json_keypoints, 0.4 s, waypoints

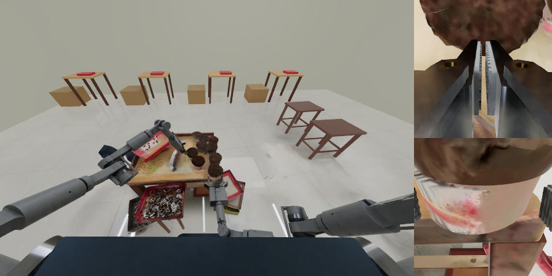R 481 -54 17, 95 5 -30, 5 -100 0, 81. L 656 167 73, 15 -34 -93, -92 -39 0, 3. Base. Camera 57 2 745, 75 0 -66, 0 -100 0
{"right": {"points": [366.5, -59.6, 54.0, 478.1, -3.8, 17.3, 483.1, -104.3, 17.7]}, "left": {"points": [638.3, 207.6, 184.3, 645.5, 162.1, 72.9, 666.5, 171.0, 72.9]}, "base": [0.0, 0.0, 0.000]}

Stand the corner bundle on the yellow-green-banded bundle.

{"right": {"points": [369.8, -59.1, 53.2, 481.5, -3.5, 16.1, 486.2, -104.0, 16.1]}, "left": {"points": [638.5, 207.5, 184.3, 645.5, 161.8, 73.0, 667.0, 170.8, 73.1]}, "base": [-0.1, 0.0, 0.000]}
